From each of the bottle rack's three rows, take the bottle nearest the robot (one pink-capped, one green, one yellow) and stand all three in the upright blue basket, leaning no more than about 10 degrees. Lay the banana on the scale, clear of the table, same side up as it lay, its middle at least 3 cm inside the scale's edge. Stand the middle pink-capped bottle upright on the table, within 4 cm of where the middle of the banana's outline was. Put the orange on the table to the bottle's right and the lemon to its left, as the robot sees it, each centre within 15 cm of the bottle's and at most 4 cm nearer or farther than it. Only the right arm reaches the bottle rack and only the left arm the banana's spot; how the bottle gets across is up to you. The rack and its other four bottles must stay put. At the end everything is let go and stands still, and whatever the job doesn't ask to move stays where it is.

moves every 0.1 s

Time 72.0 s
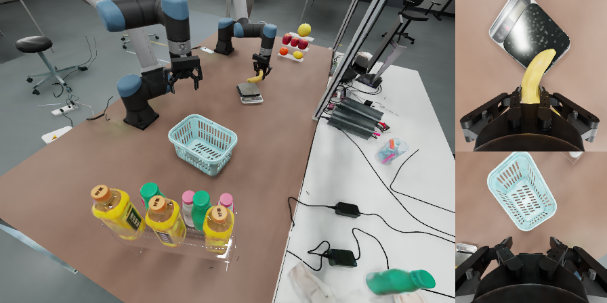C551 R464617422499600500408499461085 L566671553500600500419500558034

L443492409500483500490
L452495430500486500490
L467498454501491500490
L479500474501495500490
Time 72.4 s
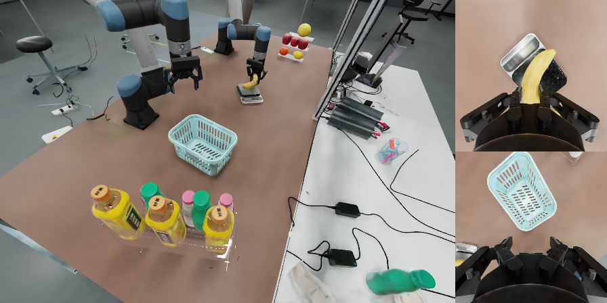C551 R464617422499600500408499461085 L555669535500600499412501548034

L488502487501497500490
L493503494
L496504497
L497504499
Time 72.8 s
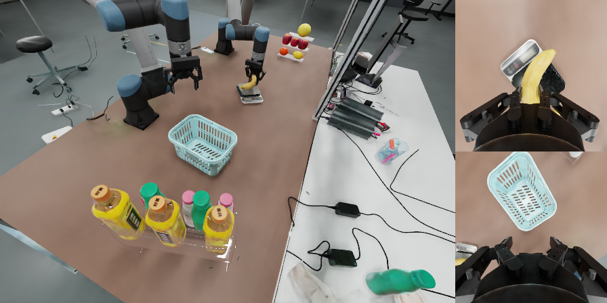C551 R464617422499600500408499461085 L553669532500600500411500546034

L498504500
L499503500
hold
hold
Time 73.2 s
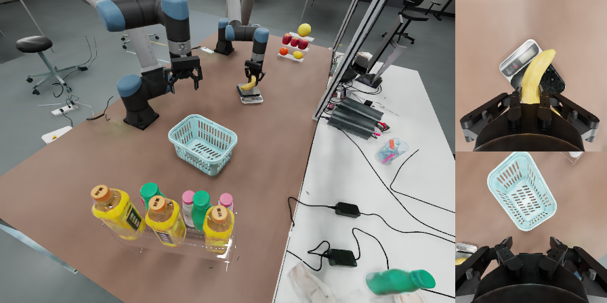C551 R464617422499600500408499461085 L553670532500600500411500546034

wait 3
L500505501
L500510501
L500515501
L499518502
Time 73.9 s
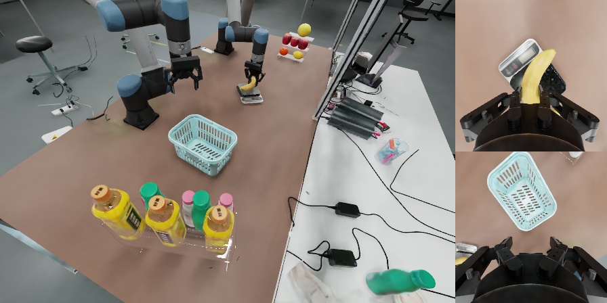C551 R464617422499600500408499461085 L553671532500600500411500546034

L499519502
L499515502
L499513501
L499510501
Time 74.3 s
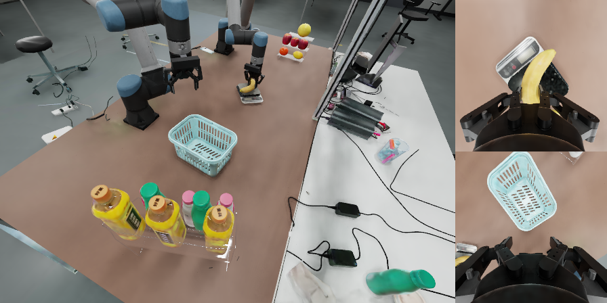C551 R464617422499600500408499461085 L553675532500600500411500546034

L499508501
L500506501
L500505501500500500540
L500504501500500500540
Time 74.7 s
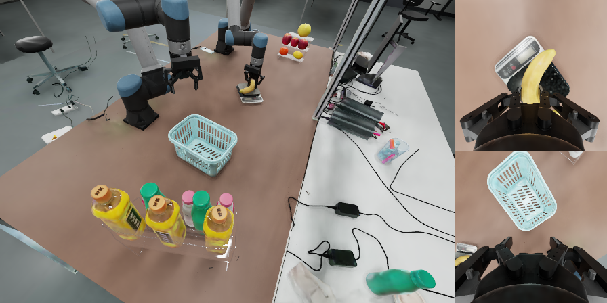C551 R464617422499600500408499461085 L552676532500600500411500546034

L500504501500500500540
L500503501500500500540
L500497501500500500540
L500490501500500500536
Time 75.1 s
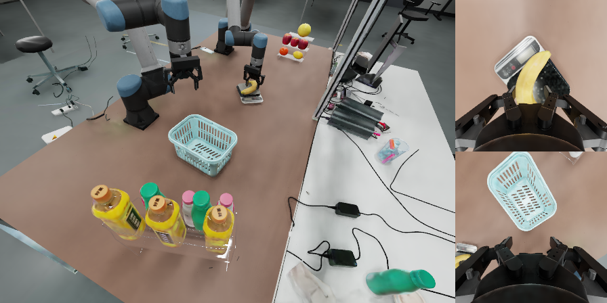C551 R464617422499600500408499461085 L552676532500600500411500546068

L500484501500500500522
L500478501500500500511
L500474500500500500511
L500478500500500500506
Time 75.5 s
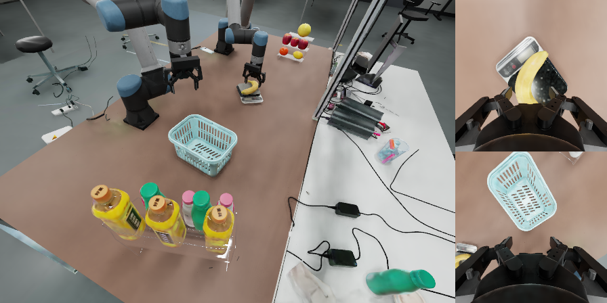C551 R464617422499600500408499461085 L552673533500600501411500546085

L500483500
L500489499
L500492499
L500494499
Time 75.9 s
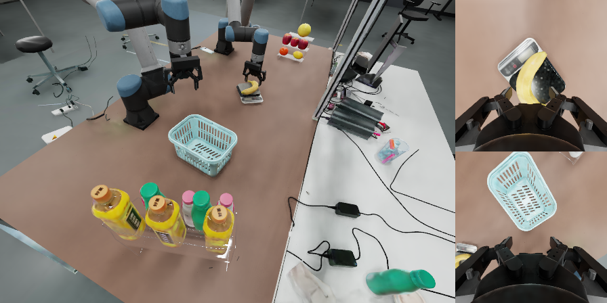C551 R464617422499600500408499461085 L552670533500600501411500546085

L500495499
L500497500
hold
hold
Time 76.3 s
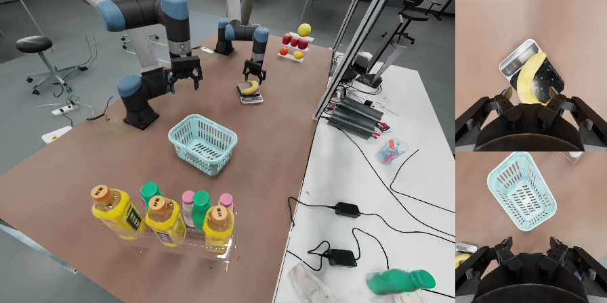C551 R464617422499600500408499461085 L552669533500600500411500546085

hold
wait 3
L503501502500499500500
L510501506500495500500
L522500513500490499500
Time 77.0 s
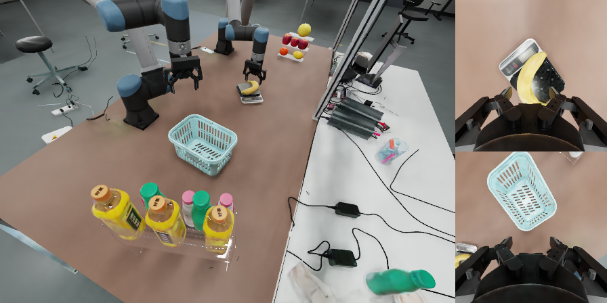C551 R464617422499600500408499461085 L553669533500600500411500546085

L538499522499482498500
L554498532499474497500
L568497543498467496500
L581496555498460495500
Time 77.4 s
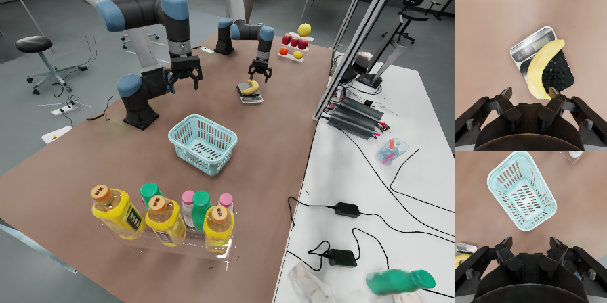C551 R464617422499600500408499461085 L562669538502600500405502531085

L590496568498453494500
L597495580497447493500
L601495593497442493500
L578496575497455494500
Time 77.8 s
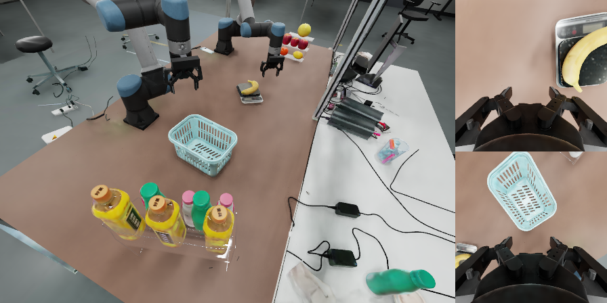C551 R464617422499600500408499461085 L587668558508600500401508486085

L578497583497452494500
L578497593496448493500
L582497609496441492500
L564497590496453494500
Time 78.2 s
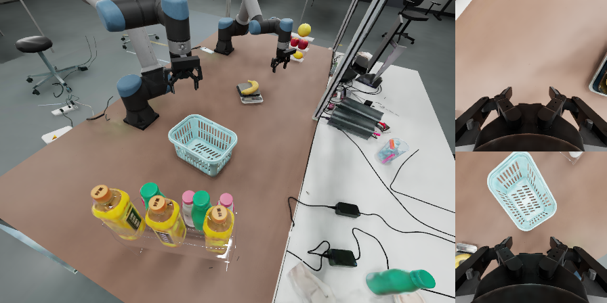C551 R464617422499600500408499461085 L603668576513599501413512451085

L562497600496449493500
L559497609495446492500
L558497624495440491500
L545498600496452492500
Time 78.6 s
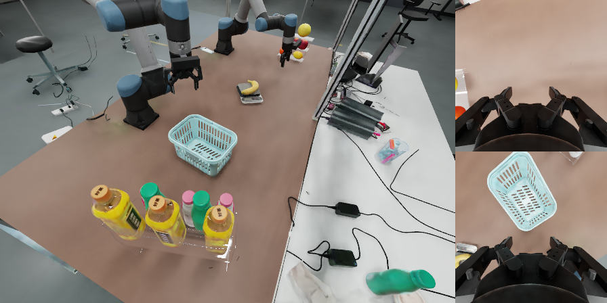C551 R464617422499600500408499461085 L620667604518598505449514415085

L540498607495450492500
L535499611495449491500
L531499621494445490500
L526499627494443489500
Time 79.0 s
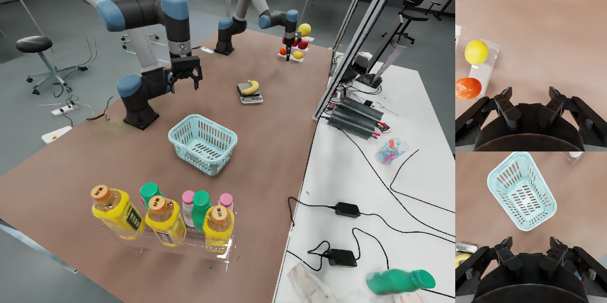C551 R464617422499600500408499461085 L630667631522597510490512401085

L519499626494443489500
L512499619495446489500
L505500609495451489500
L501500596496456490500
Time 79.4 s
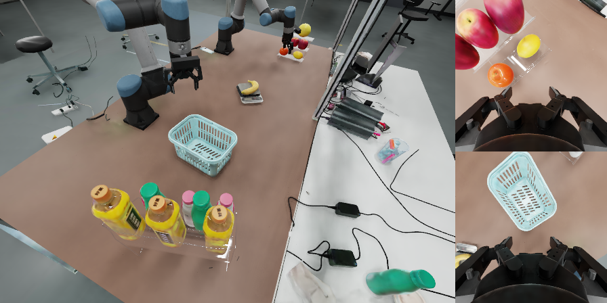C551 R464617422499600500408499461085 L633666660525595516535507407085

L498500581496463491500
L496500565497471493500
L496500547498479495500
L497500530499487497500
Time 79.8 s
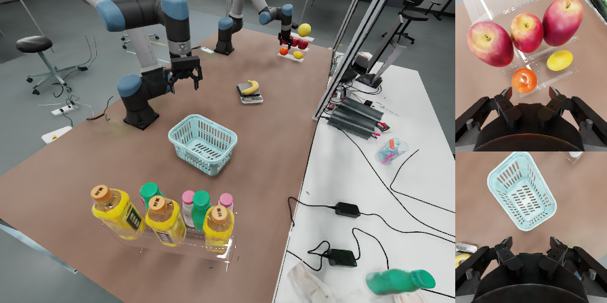C551 R464617422499600500408499461085 L633666676527594521559501419085

L499500517499492498500
L500500509499496499500
L500500505
L500500503
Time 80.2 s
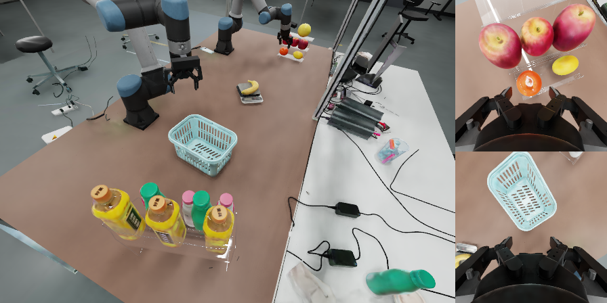C551 R464617422499600500408499461085 L632666679527594521562500422085

hold
hold
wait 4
L501505502
L502510505
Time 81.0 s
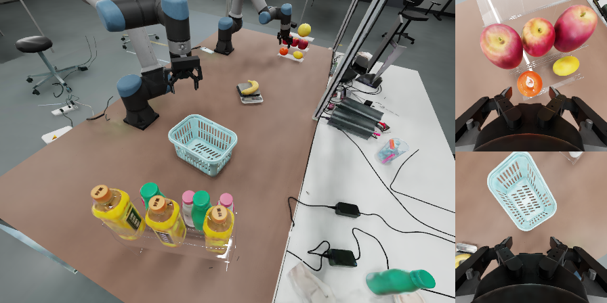C551 R464617422499600500408499461085 L632667680527594521563499422085

L503515508
L504519508
L505522508
L506524507
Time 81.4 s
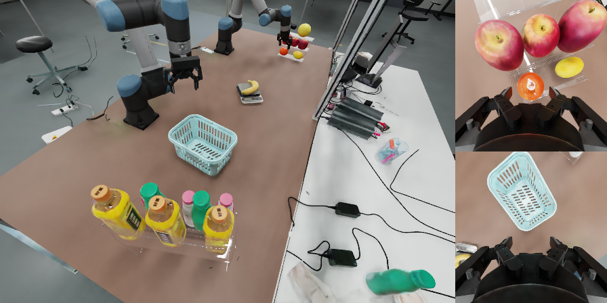C551 R464617422499600500408499461085 L633670682527594521563499422085

L506524506
L506523506
L505522505
L504520505
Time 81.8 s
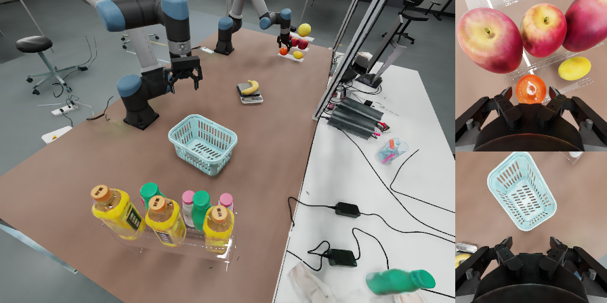C551 R464617422499600500408499461085 L635675683527594521563499422085

L503516503
L502512502
L501509502
L501507501
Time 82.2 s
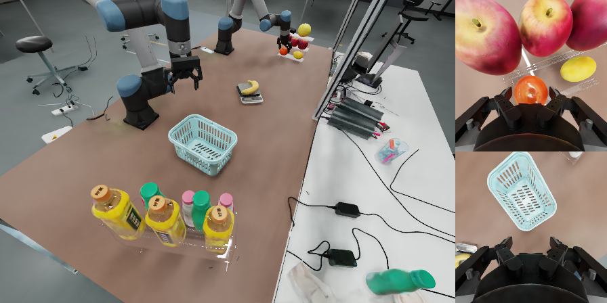C551 R464617422499600500408499461085 L636678683527594521563499422085

L500506501
L500505501501500501460
L500505501501500501460
L500504501501500501460
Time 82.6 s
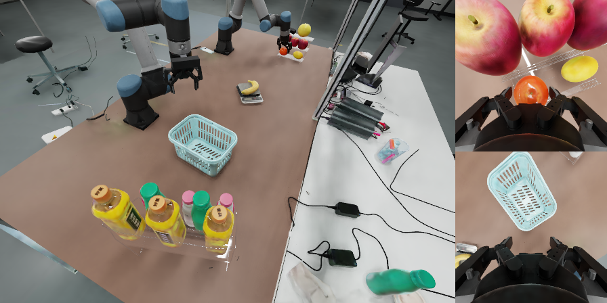C551 R464617422499600500408499461085 L636678684527594521563499422085

L500503501
L500502500501500500460
L500502500500500500460
L498496497500500500460
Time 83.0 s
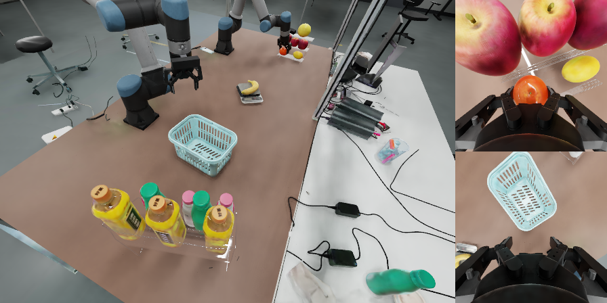C551 R464617422499600500408499461085 L636679684527594521563500422068

L497491494500500500460
L495486492
L494482490
L494479488
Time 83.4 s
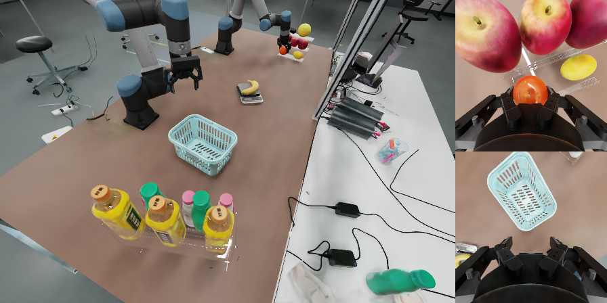C551 R464617422499600500408499461085 L635677683526594522563501422068

L495482490
L497486492
L499490494
L500493496
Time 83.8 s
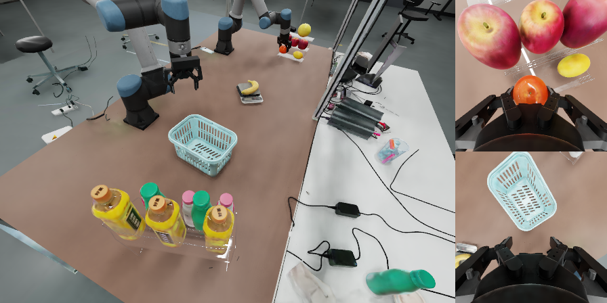C551 R464617422499600500408499461085 L634674681526594522563501422068

L501495497
L501496498
L501497499
hold
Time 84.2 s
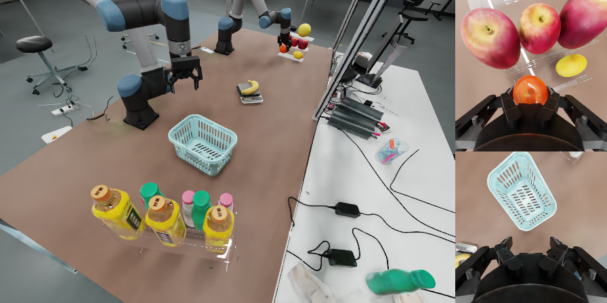C551 R464617422499600500408499461085 L634673680527594521563500422068

hold
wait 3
L498502495500501500490
L494503479500505500490
L486506455500510500490
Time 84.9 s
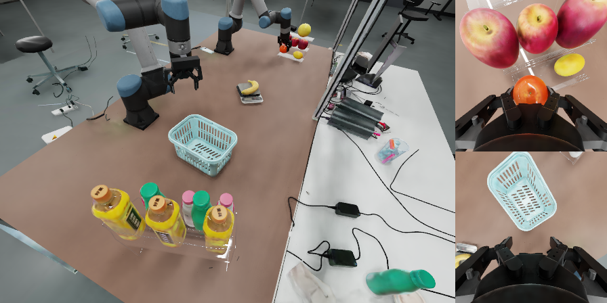C551 R464617422499600500408499461085 L633673678527594521562500421068

L475509428500515500490
L460511402500521501490
L444514382500526501490
L452511404500521501490
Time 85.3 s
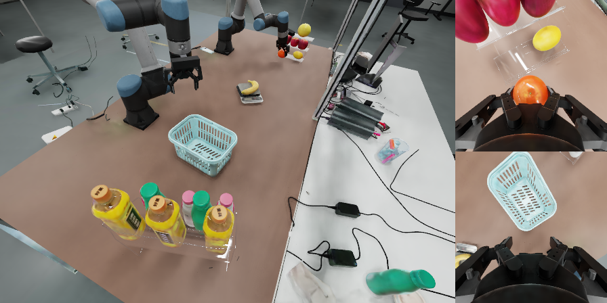C551 R464617422499600500408499461085 L626675657530594516549500413068

L438512397500524500490
L425513393500527500490
L437511415500522500490
L422512410500525500490
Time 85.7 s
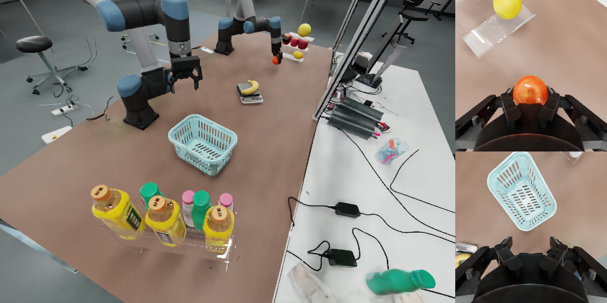C551 R464617422499600500408499461085 L611678633532594510530500405068

L411513411500526500490
L427510432500521500490
L417511432500523500490
L414510438500523500490
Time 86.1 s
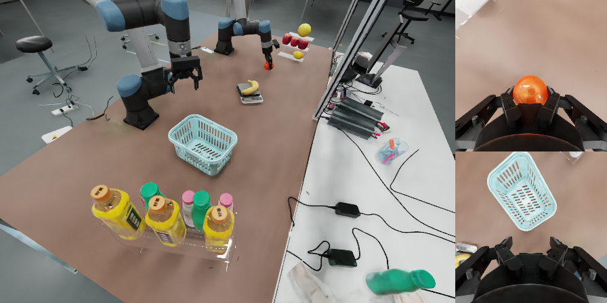C551 R464617422499600500408499461085 L594680616534594504513500401068

L412510443500523500490
L418509452500521500490
L435507465500516500490
L456505479501511500490
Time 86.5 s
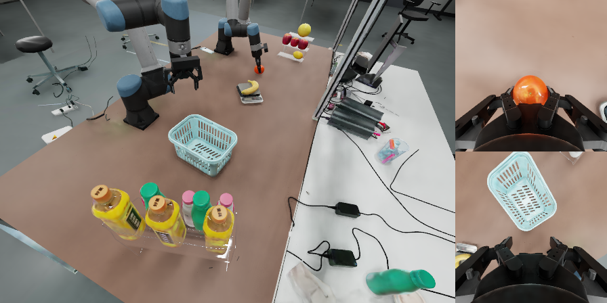C551 R464617422499600500408499461085 L573682601534594497493500400068

L474503489501506500490
L486502495500503500490
L493502499
L497501500
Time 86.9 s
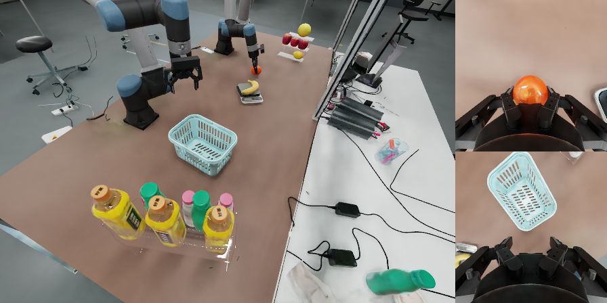C551 R464617422499600500408499461085 L568683599534594496490500401068

L498501501
hold
hold
hold
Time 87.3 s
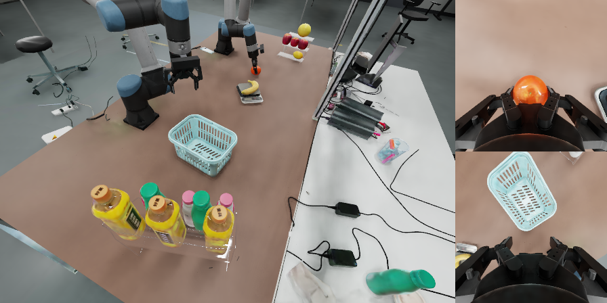C551 R464617422499600500408499461085 L568683599534594496489500401068

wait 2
L501503500
L501507500
L501508500
L501509500
L501508501
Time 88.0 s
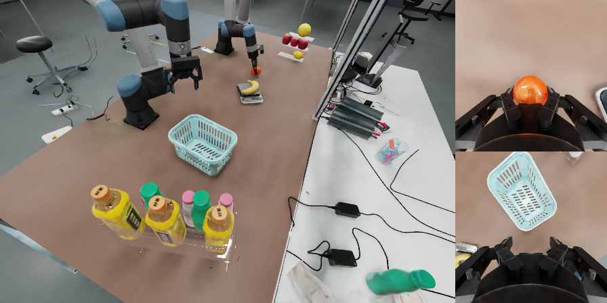C551 R464617422499600500408499461085 L568684599534594496489499401068

L501507501
L500506501501500500517
L500505501501500500517
L500504501501500500517
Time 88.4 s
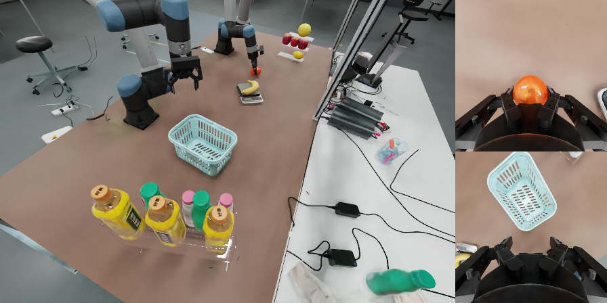C551 R464617422499600500408499461085 L568685599534594496489499401068

L501503501501500500517
L501497501501500500517
L501491501501500500506
L501485501
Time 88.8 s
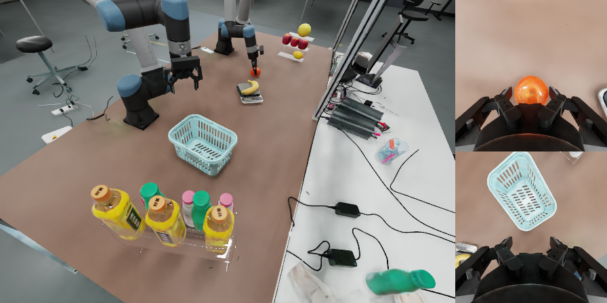C551 R464617422499600500408499461085 L567685599534594496489500401085

L501479500
L501476499
L501474499
L501480499
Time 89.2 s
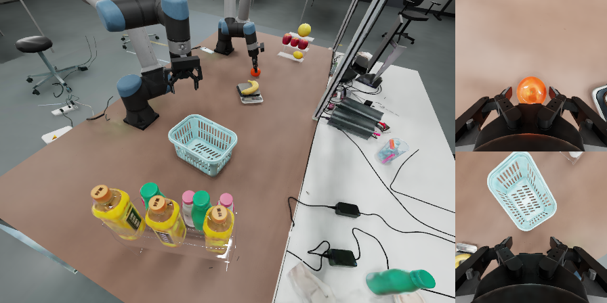C551 R464617422499600500408499461085 L567680599534594497489500401085

L501486499
L501491499
L501495499
L501496499
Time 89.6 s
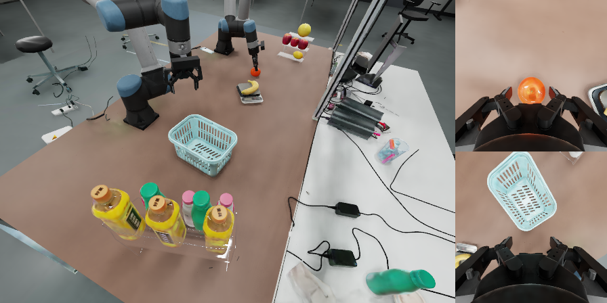C551 R464617422499600500408499461085 L568677599534594497489500401085

L501498499
hold
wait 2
L502500500500499500500
L510500501501494499500
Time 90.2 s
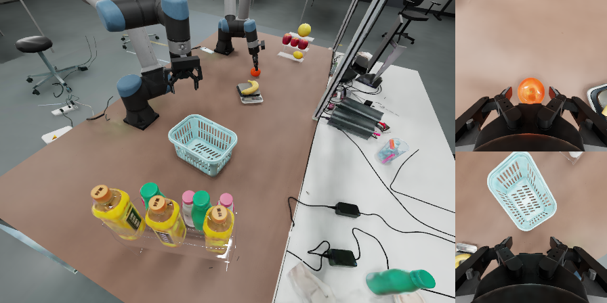C551 R464617422499600500408499461085 L568677599534594497490500401085

L522501502502487498500
L538501504504478497500
L554501508505470495500
L569501512507462493500
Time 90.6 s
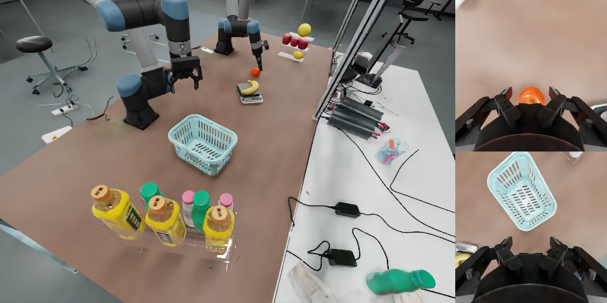C551 R464617422499600500408499461085 L574676599536593502502502400085

L583500519508455491500
L595499527509449489500
L604498537510444487500
L611497547511442485500
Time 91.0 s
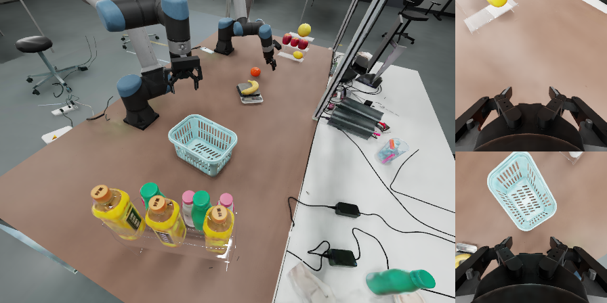C551 R464617422499600500408499461085 L598675605538589526545507411085

L615497558513441483500
L615496568514441481500
L587497556511455485500
L584497563512457485500
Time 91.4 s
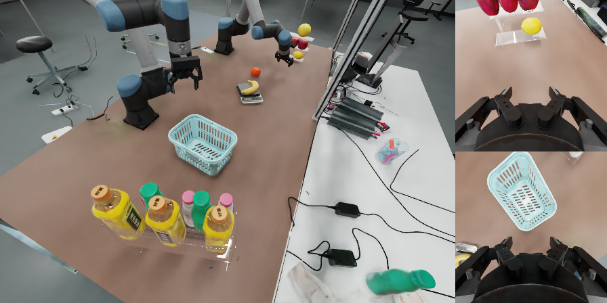C551 R464617422499600500408499461085 L624674619531580551581505442085

L582496569512458484500
L584496578514457483500
L583495585515458482500
L577495587515460482500
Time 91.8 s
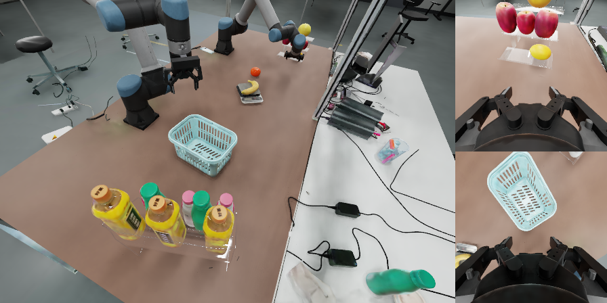C551 R464617422499600500408499461085 L645672636520570568597497474085

L567496584514465483500
L556497577513470485500
L543498564511476488500
L530500548508483491500
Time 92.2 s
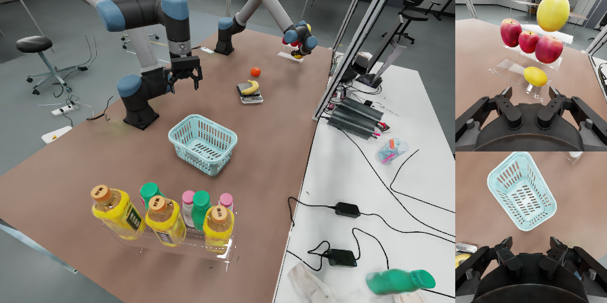C551 R464617422499600500408499461085 L658670653510561579599487497085

L519501531505489495500
L510503518503494497500
L505503509502497499500
L502504504
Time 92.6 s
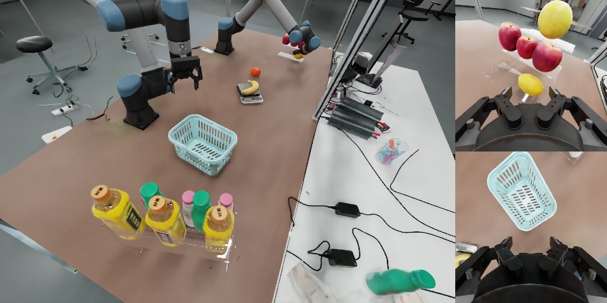C551 R464617422499600500408499461085 L663670661506557582598482506085

L500504502
L500504501
L499504500
L499503500
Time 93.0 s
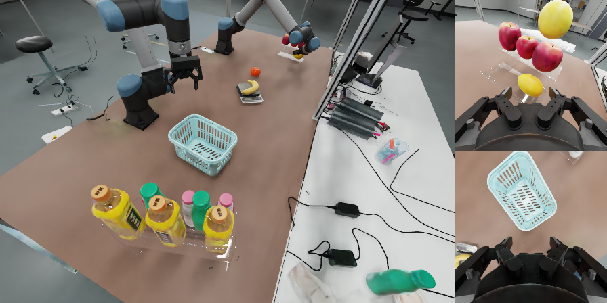C551 R464617422499600500408499461085 L663671661505557582598482506085

hold
hold
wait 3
L500503505
L500506510
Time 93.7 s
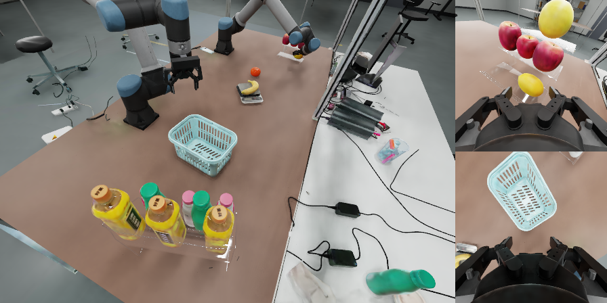C551 R464617422499600500408499461085 L663671661505557582598482506085

L500509514
L501511518
L501509516
L501510517
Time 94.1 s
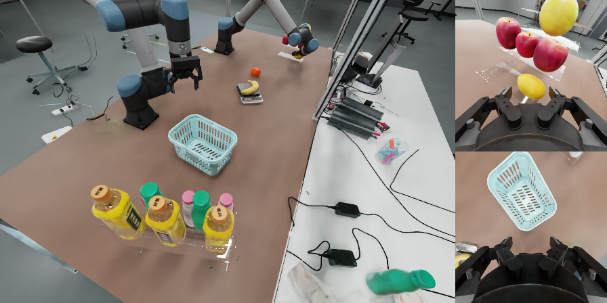C551 R464617422499600500408499461085 L663674665505557582598482506085

L501510518
L501511519
L501511520
L501509518
